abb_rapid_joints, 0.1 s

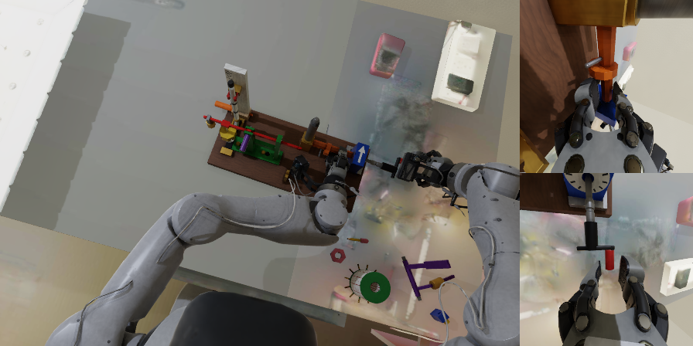R joints -146 54 106 -58 -39 -42 -32, 574 -339 89, 31 48 -82, 94 -7 32, 31. L joints 2 -106 21 -60 -117 -11 65, 558 -148 76, 87 -6 -48, 48 -4 88, 19. Camera 242 4 1031, 21 6 -98, 26 -97 0
T_ROB_R: MoveAbsJ [-146.0,54.1,106.4,-57.5,-39.0,-41.7,-32.1], vmax, fine, tool0;
T_ROB_R: g_MoveTo 31.0;
T_ROB_L: MoveAbsJ [2.0,-106.0,20.6,-59.6,-117.1,-11.3,65.1], vmax, fine, tool0;
T_ROB_L: g_MoveTo 18.7;

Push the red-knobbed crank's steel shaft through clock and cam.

T_ROB_R: MoveAbsJ [-146.7,55.4,105.2,-56.9,-37.9,-41.1,-32.5], vmax, fine, tool0;
T_ROB_R: g_MoveTo 32.8;
T_ROB_L: g_MoveTo 0.0;
